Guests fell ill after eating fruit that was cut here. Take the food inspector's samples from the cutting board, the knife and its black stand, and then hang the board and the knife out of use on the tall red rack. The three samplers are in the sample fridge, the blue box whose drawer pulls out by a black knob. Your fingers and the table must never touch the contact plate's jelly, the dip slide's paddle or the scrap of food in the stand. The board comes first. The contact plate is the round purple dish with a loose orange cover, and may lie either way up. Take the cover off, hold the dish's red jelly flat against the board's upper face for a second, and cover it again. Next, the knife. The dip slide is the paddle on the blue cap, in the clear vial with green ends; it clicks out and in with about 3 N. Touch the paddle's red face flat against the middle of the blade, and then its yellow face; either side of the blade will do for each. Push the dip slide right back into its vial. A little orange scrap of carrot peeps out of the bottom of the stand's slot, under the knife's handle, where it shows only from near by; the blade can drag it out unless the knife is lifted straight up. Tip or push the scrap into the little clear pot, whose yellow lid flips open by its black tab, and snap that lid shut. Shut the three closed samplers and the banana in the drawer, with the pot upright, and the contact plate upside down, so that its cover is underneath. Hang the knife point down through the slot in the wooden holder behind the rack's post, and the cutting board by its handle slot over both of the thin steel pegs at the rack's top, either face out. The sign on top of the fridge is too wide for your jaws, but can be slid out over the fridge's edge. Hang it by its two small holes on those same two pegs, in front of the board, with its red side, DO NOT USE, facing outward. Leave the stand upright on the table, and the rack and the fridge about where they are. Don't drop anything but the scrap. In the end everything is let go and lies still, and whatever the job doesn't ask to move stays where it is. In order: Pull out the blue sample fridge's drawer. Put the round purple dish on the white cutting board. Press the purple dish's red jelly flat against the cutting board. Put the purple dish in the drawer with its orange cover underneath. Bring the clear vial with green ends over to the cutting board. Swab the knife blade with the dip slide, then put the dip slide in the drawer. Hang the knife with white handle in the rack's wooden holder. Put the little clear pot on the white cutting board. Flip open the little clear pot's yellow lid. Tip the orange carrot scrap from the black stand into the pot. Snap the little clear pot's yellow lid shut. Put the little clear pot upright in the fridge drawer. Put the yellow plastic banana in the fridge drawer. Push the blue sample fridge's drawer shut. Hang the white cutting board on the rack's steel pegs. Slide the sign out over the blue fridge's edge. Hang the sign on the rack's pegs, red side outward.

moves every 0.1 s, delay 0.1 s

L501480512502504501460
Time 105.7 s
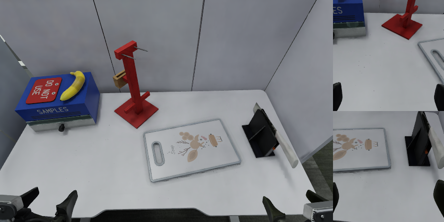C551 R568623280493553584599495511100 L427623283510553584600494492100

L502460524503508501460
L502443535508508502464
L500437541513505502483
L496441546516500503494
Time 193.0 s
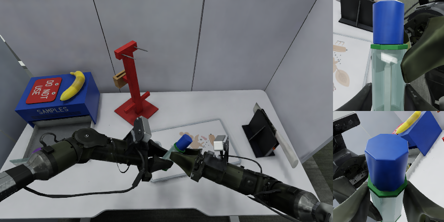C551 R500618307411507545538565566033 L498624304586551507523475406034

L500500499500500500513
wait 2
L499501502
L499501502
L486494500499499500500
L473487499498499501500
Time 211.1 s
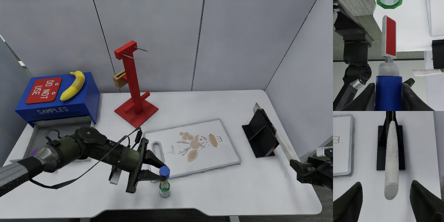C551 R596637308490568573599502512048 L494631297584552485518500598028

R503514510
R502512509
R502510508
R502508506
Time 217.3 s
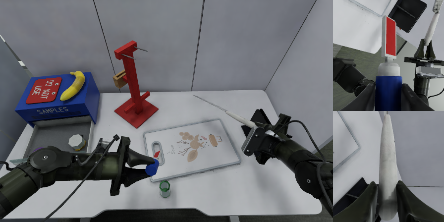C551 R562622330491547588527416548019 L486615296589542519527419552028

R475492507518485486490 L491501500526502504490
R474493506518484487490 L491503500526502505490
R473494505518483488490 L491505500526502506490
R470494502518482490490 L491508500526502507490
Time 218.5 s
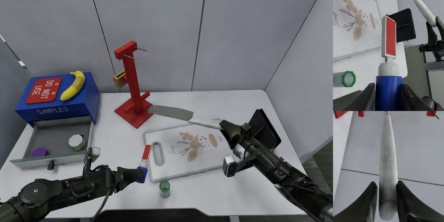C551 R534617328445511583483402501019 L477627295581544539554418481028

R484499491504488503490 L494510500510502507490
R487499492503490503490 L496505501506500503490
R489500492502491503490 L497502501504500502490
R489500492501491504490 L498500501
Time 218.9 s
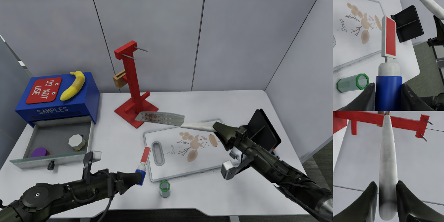C551 R530617326436507577483402495019 L476629294580546540558423474028

R489500492501491504490
R489500493501491504490 L498500501
R490499493501491504490
R491498494501493504490
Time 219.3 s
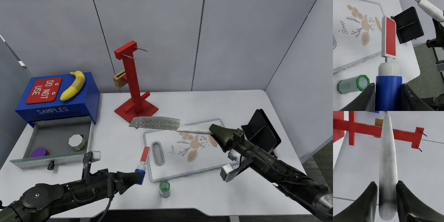C551 R527617325431505572484402492019 L476629295579545541558423473028

R494498496500495503490
R497497497500497503490
R497498498500497503490
R498498498500498503490
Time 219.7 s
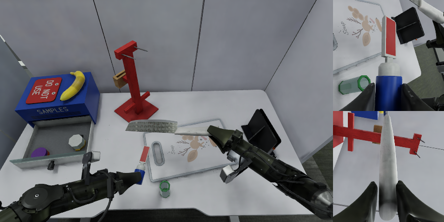C551 R526617324428505569485402491019 L476629295579545541558423473028

R498498499500498503490
R499498499500498503490
R499498499500499503490
hold
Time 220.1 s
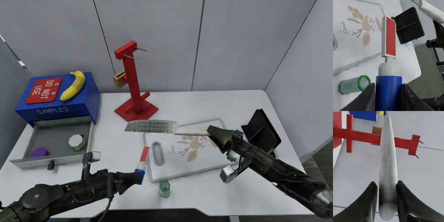C551 R525617323427503568486401491019 L476629295579545541558423473028

hold
hold
hold
hold
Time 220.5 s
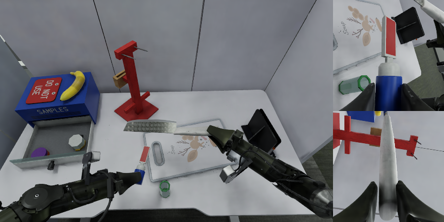C551 R525616323427503568487401490019 L476629295579545541558423473028

L502498514500500499490
L504497529501501498490
L505494531
L507492533501501497490
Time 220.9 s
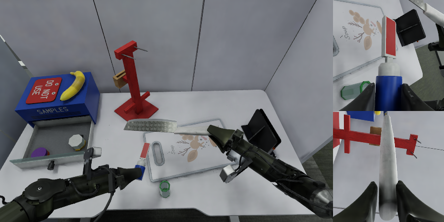C551 R525616323427502569488401490019 L476629301579545542559424472028

L507492531501501497490
L506492531501501497490
L505493524501501497490
L504492519500501497490
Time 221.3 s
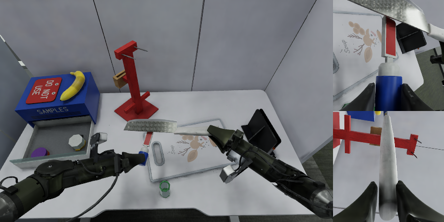C551 R525616323427502569488401491019 L478629310579544541558424470028

L503491516500501497490
L503491515500501497490
L503492512
L503494508
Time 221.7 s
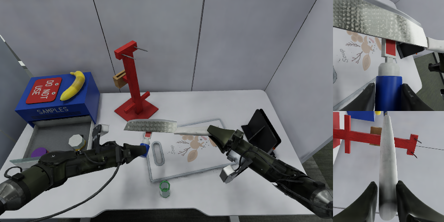C551 R525616323427502569488401491019 L478627314580543542557423470028

L502491506
L501486506
L501488505
L501491503
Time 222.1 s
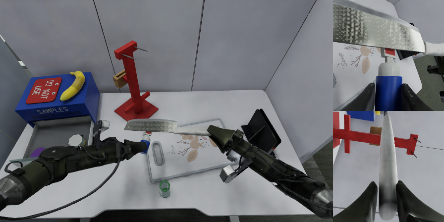C551 R526616323427502569488401491019 L478625316580543541557424469028

L501494502
L501494502
L501494502
L501494502
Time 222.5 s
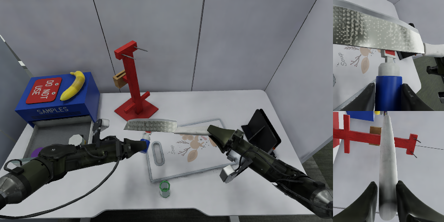C551 R526616323427502569488401491019 L478624316580543541557423470028

L501495502
L501496502
L501498501
L500499501
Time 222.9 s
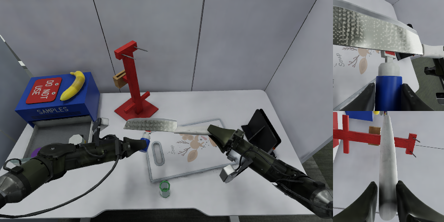C551 R526616323427501569489401491019 L479624316581542540556423470028

R500502500
hold
hold
hold
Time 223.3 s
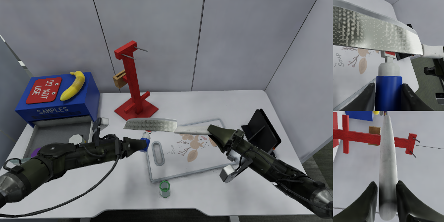C551 R526616323427501569489401491019 L479624316581542540556423470028

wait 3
L500508494
L499516487
L494515474
L490511462
R500498501 L488507455
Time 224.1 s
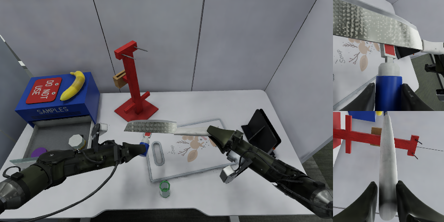C551 R525617323427503568487401490019 L477626312581541541555422469028

R500498501 L491506466
R501498501 L493499479491502504490
R501498500 L494492488483502507490
R500497500 L494487491476503508490
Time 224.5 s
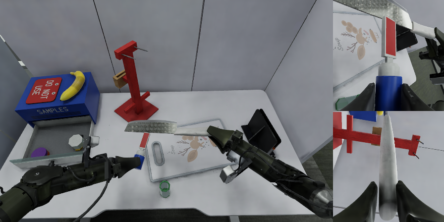C551 R525617323427504568486401491019 L475623303582544538555422471028

R500497499 L493485492474503509490
R500497500 L494486498474503509490
R500497500 L495488503474502509490
R499497499 L499497517481500507490
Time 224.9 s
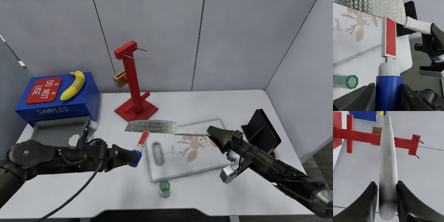C551 R526617323427504569487401491019 L475615302580555524559421485028

R499497499 L502503526489499505490
R499498499 L504507529495498503490
L503507523497498502490
L502509519498498502490
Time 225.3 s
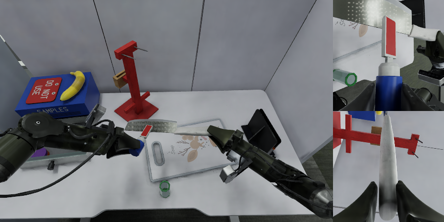C551 R526617324427503569488401491019 L476613309578560515562422494028

L502510518499498502490
L502510517
L502509516
L502508512
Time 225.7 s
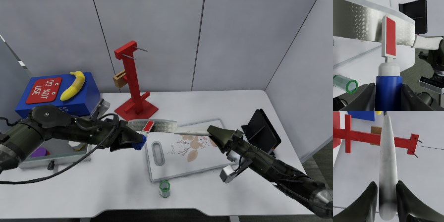C551 R526617323427503569488401491019 L477615314578561515562422495028

L502509509
L502511506
L502513505
L502514504
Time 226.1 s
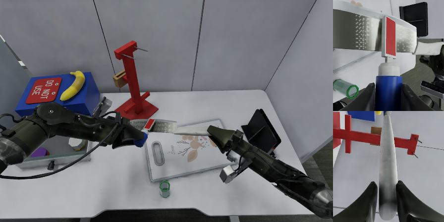C551 R525617323427503569488401491019 L478616317578561515562422494028

L501514503
L501512501
L500510501
L500509500
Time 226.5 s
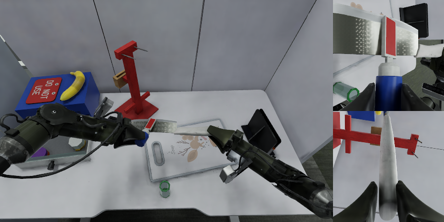C551 R525617323427503569488401491019 L478617317578561516562422494028

L500509500
L500509500
L499508500
L499506500
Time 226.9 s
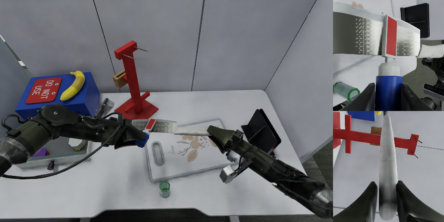C551 R525617323427503569488401491019 L478618317577561516563422495028

L499503500
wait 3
L500503500
L500505500
L500505500
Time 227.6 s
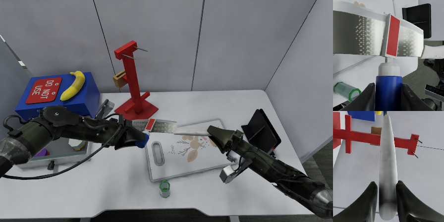C551 R525617323427503569488401491019 L478620317577562516563423496028

L500503500
hold
hold
hold
hold
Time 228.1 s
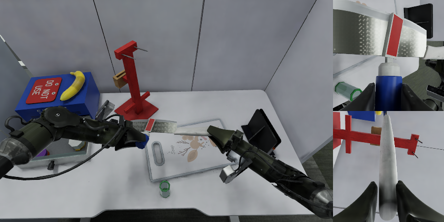C551 R525617323427503569488401491019 L478620317577562516563423496028

hold
hold
L499490499
L497479499
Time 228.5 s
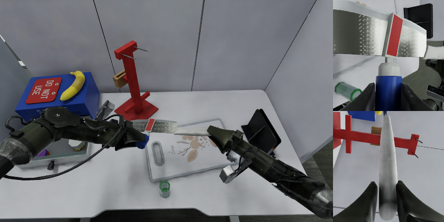C551 R526617323427503569488401491019 L478620318577562516563423496028

L493478485
L489481470
L486485459
L489490469
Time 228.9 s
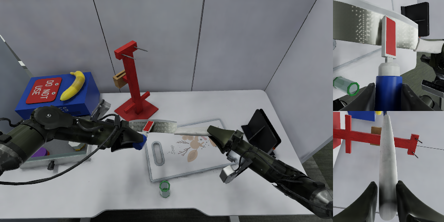C551 R526617323427503569488401491019 L476615313577562516563422496028

L490493468497499500490
L490494464494497500490
L491495465494497500490
L498498477489495499490
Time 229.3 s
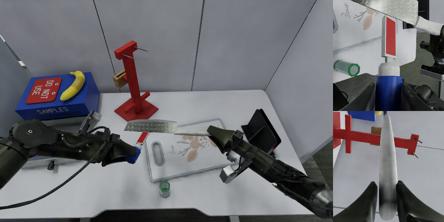C551 R526617323427503569488401491019 L473614302577562515563422499028

L505502488484492499490
L509504494480490498490
L511505498478489498490
L511505501478488499490
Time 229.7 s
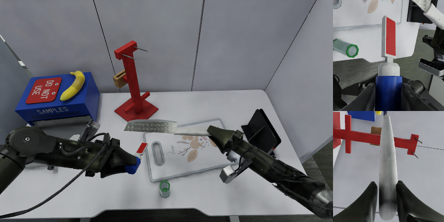C551 R525617323427503569488401491019 L475615297577563508561424522028

L512504502478488499490
L512503503479488498490
L512502503479488498490
L512502502479488497490
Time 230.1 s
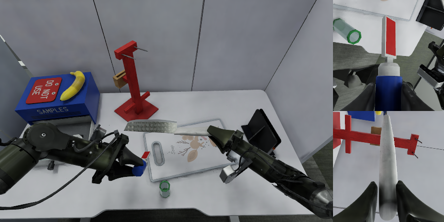C551 R525617323427503569488401491019 L478618296576565502557431545028

L513501502479488497490
L514500502479488497490
L514501503479488497490
L514500503479488497490
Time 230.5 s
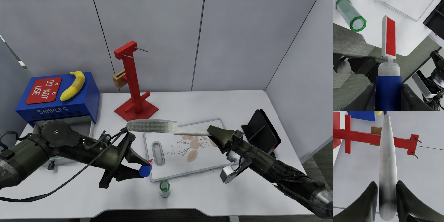C551 R525617323427503569488401491019 L483621296577563495549446569028

L514500503478488497490
L514500502478488497490
L515500502478488497490
L515500502478488497490
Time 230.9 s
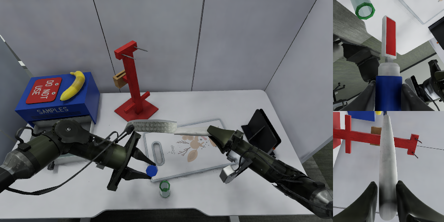C551 R525617323427503569488401491019 L487623296579560489538465586028

L514501502478488497490
L514502501478488497490
L514502501478488497490
L511509500482491497490
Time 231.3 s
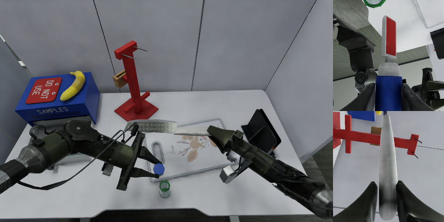C551 R525617323427503569488401491019 L491625297582556487527483595028

L508513500487493498490
L505514500492496499490
L504512500495497499490
L503509500496498499490
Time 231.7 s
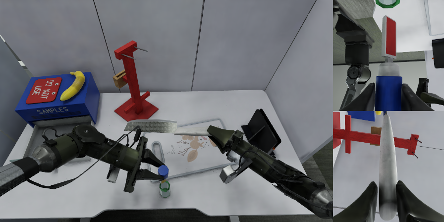C551 R525617323427503569488401491019 L493630297583553485519498598028

L502505500
L502504500
L501504500
L501505500
